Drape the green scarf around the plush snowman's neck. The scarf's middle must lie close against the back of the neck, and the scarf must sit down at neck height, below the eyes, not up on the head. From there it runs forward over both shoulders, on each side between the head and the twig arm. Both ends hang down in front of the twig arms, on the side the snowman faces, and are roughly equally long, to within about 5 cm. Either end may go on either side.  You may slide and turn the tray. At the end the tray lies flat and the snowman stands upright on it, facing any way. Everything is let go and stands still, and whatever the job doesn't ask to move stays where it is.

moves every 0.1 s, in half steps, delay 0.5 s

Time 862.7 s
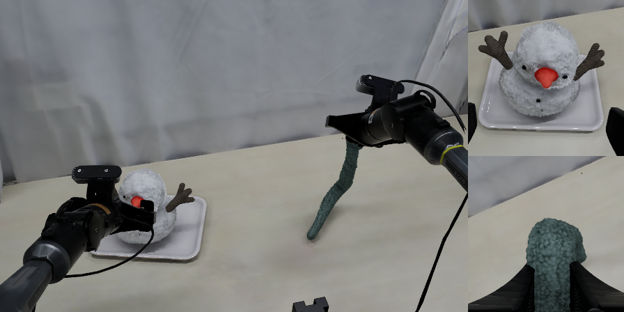C542 R561651436489573567598521493022 L444667402505562578600500493100

R465394469526480505490 L556494527521514498500
R461394470527478505490 L566498527523516496500
R461400472527478505490 L570498526525516497500
R456400475528478503490 L573496520525518495500
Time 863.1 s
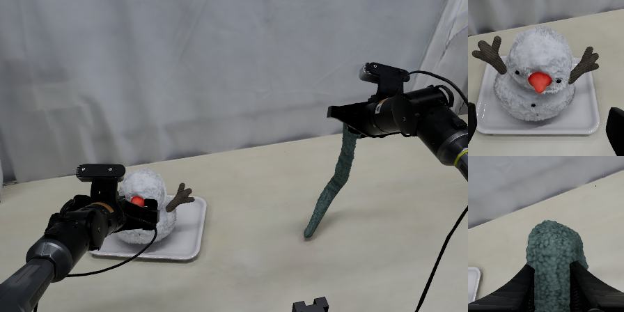C542 R558641432483568571597523501022 L447667403507560580600500491100

R451398478530476502490 L579494515526520493500
R451400480530478502490 L580492509526520493500
R451400478530478502490 L579492503526518493500
R452396476532478502490 L580492497524518492500
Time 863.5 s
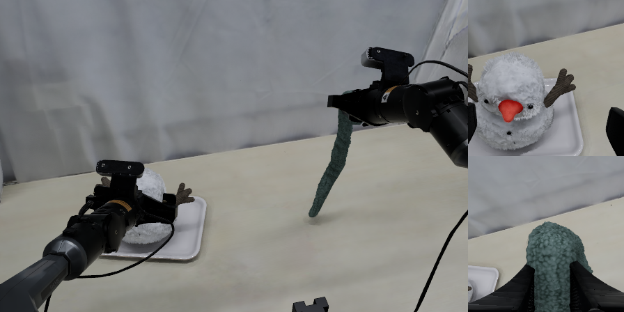C542 R553626427473559576596524515022 L458665409515548587598501482100

R452396476532478502490 L576492495524518492500
R454394473534478503490 L575492490522518490500
R453392468536478505490 L576490484523520488500
R456394467536478505490 L577490480523520488500
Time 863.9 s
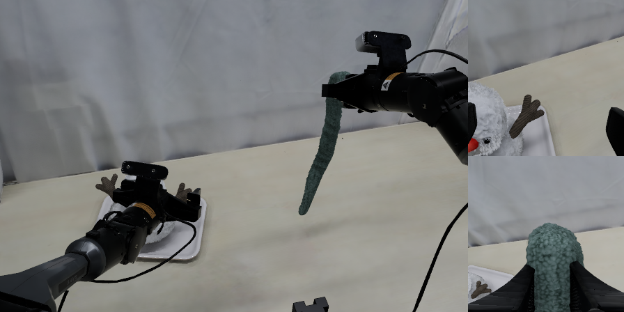C542 R546614424465550579594520529022 L471663412527534590596501471100

R458392463536480505490 L577490472523520488500
R461390460536480505490 L576490466521522488500
R463396460533482507490 L570490465521520488500
R477422471526486505490 L546496474514514491500
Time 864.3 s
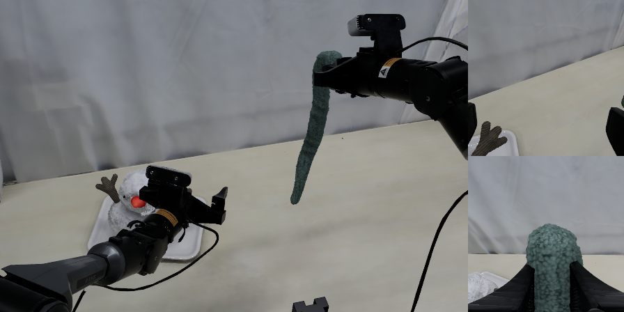C542 R539603422457541581590515540022 L483661411537522590593501462100

R482436476521490506490 L538496475510512492500
R484444479519490506490 L533498476507510493500
R484442479519490506490 L534500474507510493500
R486444479519492506490 L529502477507510493500
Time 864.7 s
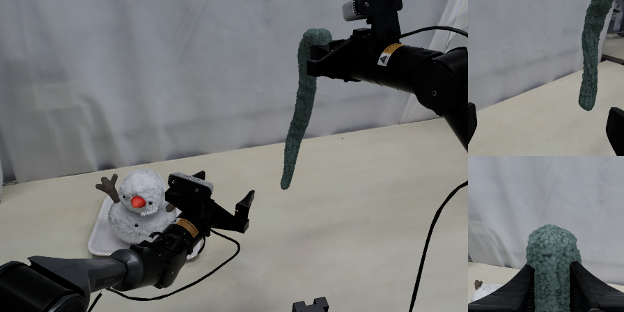C542 R533591417448529581585509551022 L496658408548508587587500451100

R487448481517492505490 L522504480507508495500
R491456486513494507490 L513504484505506495500
R494458487513496507490 L513504484503506496500
R492462488511496506490 L511506486503506496500
